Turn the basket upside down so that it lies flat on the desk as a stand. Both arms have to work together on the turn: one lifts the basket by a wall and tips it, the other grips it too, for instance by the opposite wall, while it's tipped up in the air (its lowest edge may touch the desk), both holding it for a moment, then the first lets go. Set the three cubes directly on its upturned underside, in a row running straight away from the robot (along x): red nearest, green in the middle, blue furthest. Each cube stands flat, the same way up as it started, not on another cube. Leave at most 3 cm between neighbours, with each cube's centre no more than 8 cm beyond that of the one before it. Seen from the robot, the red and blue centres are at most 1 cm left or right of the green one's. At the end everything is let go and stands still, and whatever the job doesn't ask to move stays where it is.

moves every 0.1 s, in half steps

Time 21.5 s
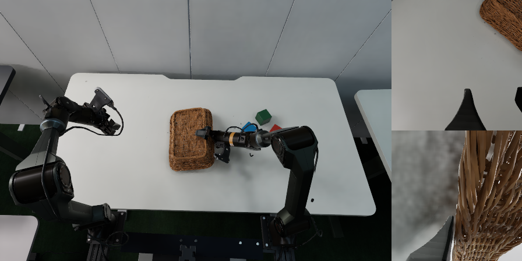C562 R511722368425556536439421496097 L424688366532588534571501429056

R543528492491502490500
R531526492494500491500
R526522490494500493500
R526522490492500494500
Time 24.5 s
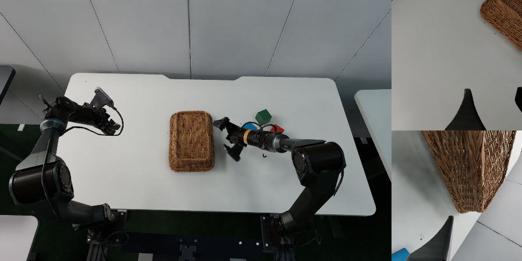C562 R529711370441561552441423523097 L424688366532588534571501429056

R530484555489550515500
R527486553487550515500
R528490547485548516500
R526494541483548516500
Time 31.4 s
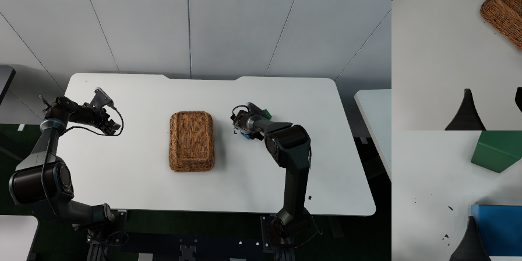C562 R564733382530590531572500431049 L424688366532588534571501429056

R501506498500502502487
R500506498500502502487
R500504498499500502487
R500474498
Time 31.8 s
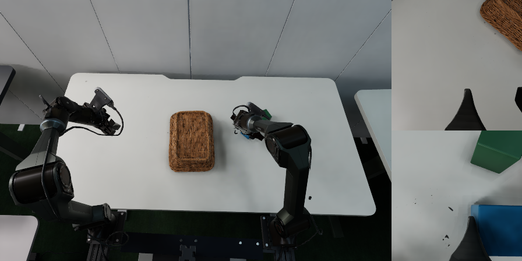C562 R564733382529590531572501430048 L424688366532588534571501429056

R499444496
R489410497500496500490
R480380501501492498490
R456392506501486498490
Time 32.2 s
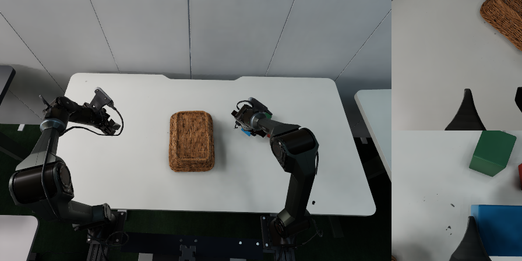C562 R562722381527591532573502432048 L424688366532588534571501429056

R434412508501478498490
R419440505501474498490
R415454506500472498490
R413462507501470498490
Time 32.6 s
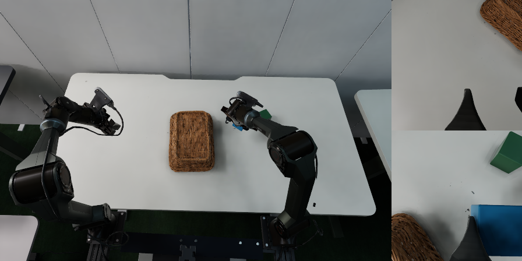C562 R550714383522591536582503443048 L424688366532588534571501429056

R411468507501470498490
R411476505499470496490
R411478505499470496490
R411478505499470496490
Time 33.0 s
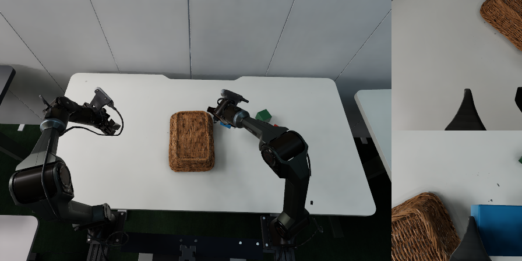C562 R537712384517590539589502455048 L424688366532588534571501429056

R411478505500470498490
R410476503500470498490
R410476503500470498490
R410476503500470498490
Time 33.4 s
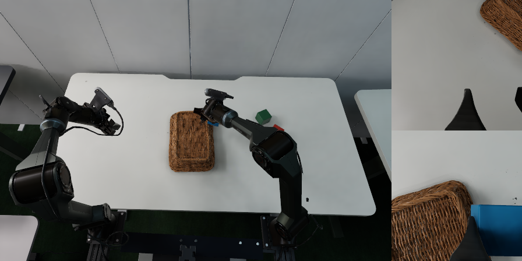C562 R521711386510590542596502473048 L424688366532588534571501429056

R410476503500470498490
R408476502500470498490
R414476500500470498490
R438478499500478498490
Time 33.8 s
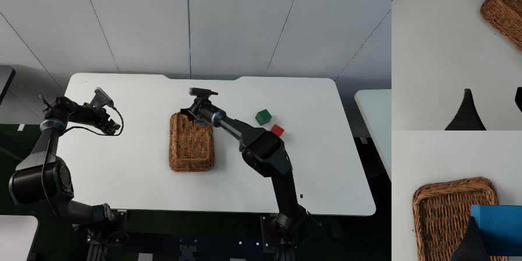C562 R508710387503590543599502488048 L424688366532588534571501429056

R448482498500482498490
R452486499501484498490
R454488497501484498490
R458486496500486498490
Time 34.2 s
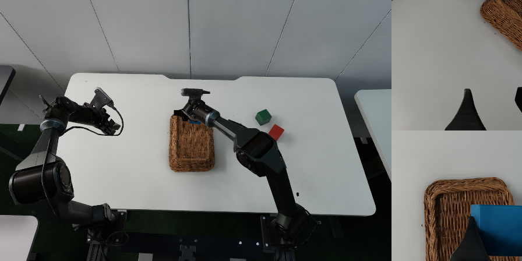C562 R502711388501590543600501495048 L424688366532588534571501429056

R470492495500490498490
R481494496500494500490
R486498495
R485500497
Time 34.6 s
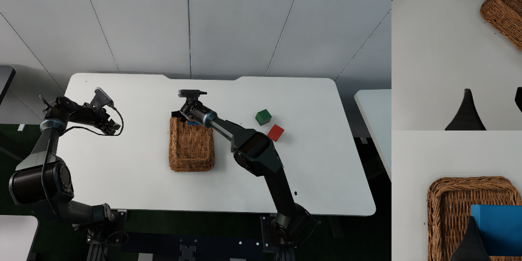C562 R500712387501591542600500498048 L424688366532588534571501429056

R485502497
R485504497
R485498497
R487490497
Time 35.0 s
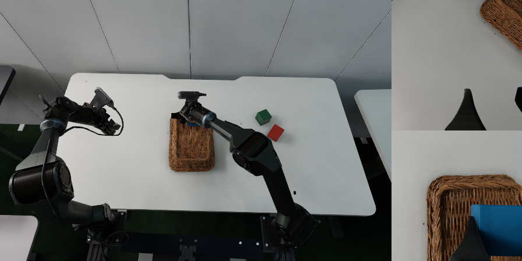C562 R499715387500591541600500498048 L424688366532588534571501429056

R487486499
R487484499
R487484499
R487484499
R489484498
R494486501
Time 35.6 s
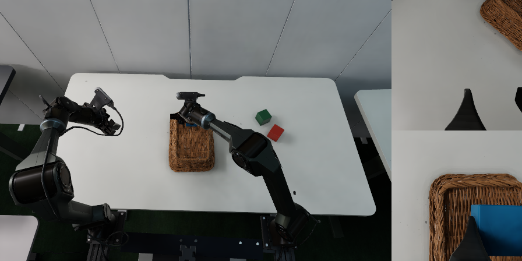C562 R498715387500591542600501499048 L424688366532588534571501429056

R497488503
R501490504
R500492502
R502494500
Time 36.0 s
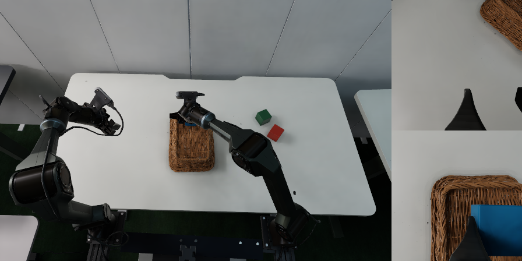C562 R498714387499591542600501500048 L424688366532588534571501429056

R502496500
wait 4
R502506500
R502512500
R500516500
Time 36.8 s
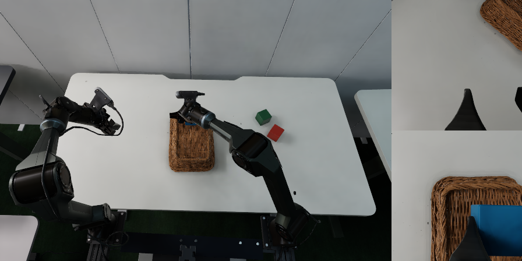C562 R498713387499590543600501500048 L424688366532588534571501429056

R500520500
R500520500
R500520498
R498520499500498500517
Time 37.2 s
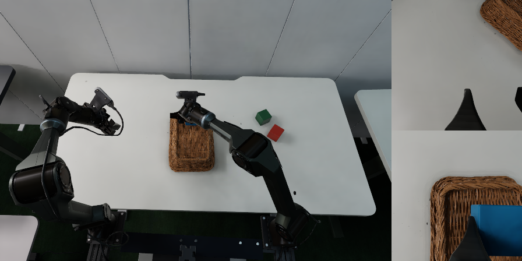C562 R498714387500590543600501499048 L424688366532588534571501429056

R498518500500498500517
R498516500500498500511
R498516499
R500516498
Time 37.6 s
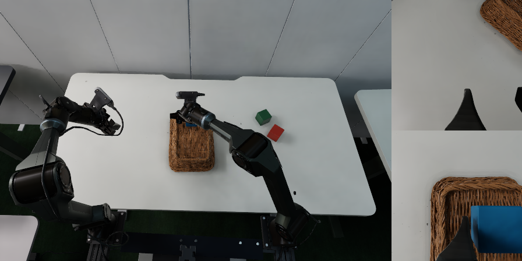C562 R498714387499590544600501500063 L424688366532588534571501429056

R500514498
R501480498498500499510
R501446498498500499510
R520426499498498499514
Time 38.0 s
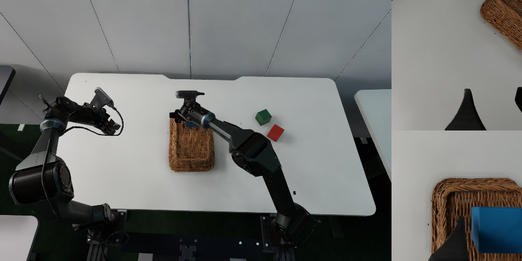C562 R498712388499590543600501500075 L424688366532588534571501429056

R538416497498494499510
R562440499498492499505
R581470503496490499500
R589498503496488499500
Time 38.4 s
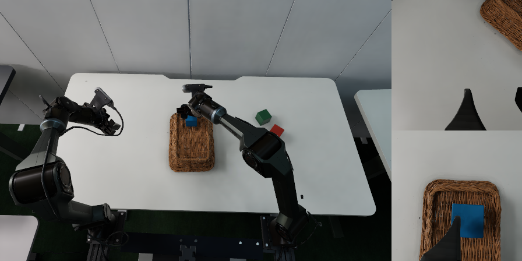C562 R507704387499591542600499505081 L424688366532588534571501429056

R586508506496486501500
R582506507499486502500
R578502508499486502500
R578500508500486502500
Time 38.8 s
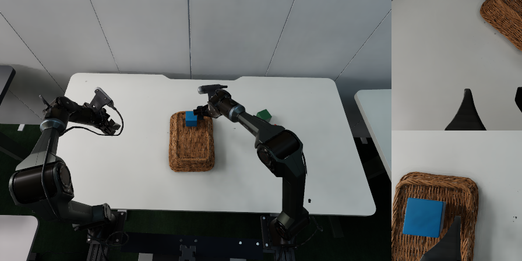C562 R522707388497592539599499512081 L424688366532588534571501429056

R579500510500486502500
R579502510500486502500
R579502510500486502500
R580502507500486502500
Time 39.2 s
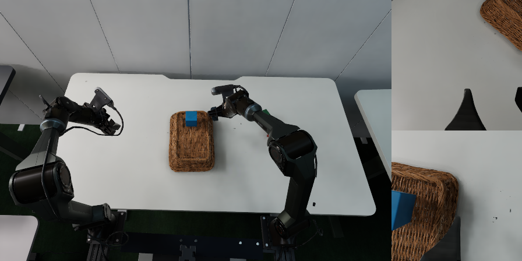C562 R536709389494592538598498520081 L424688366532588534571501429056

R578502508500486502500
R578502508500486502500
R579502510500486502500
R579502510500486502500
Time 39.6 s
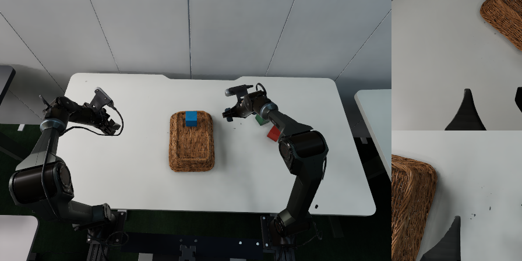C562 R548711390492593536597498526081 L424688366532588534571501429056

R579502510500486502500
R580502507500486500500
R580502507500486500500
R580504507500486500500
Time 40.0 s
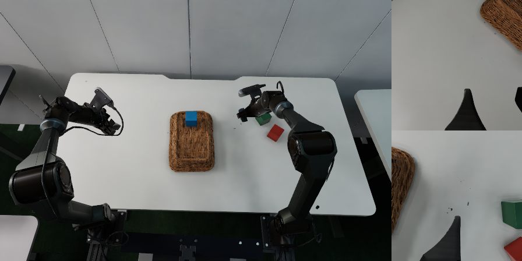C562 R564713392489593534594498534081 L424688366532588534571501429056

R576506506500486502500
R550506502499490502500
R544508502497492503500
R537506501497492503500
